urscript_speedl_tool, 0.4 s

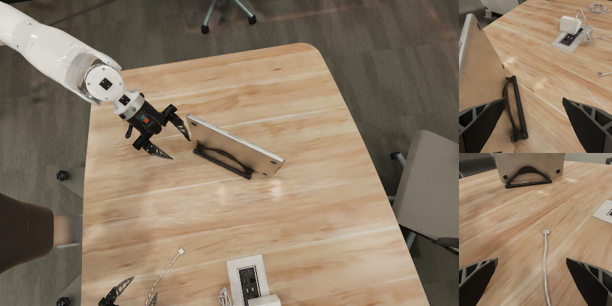R -253 885 -197, 43 55 71, 82 8 -56, 82. L -141 745 200, 58 68 -45, -68 9 -73, 67. Camera 971, 1 97 24, 100 -1 0

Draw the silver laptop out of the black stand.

speedl(in_tool([0.000, 0.000, 0.000, 0.00, 0.00, 0.00]), a=5) # right
rq_move(0) # right
speedl(in_tool([0.101, -0.116, 0.024, 0.08, -0.38, -0.30]), a=5) # left
rq_move(67) # left
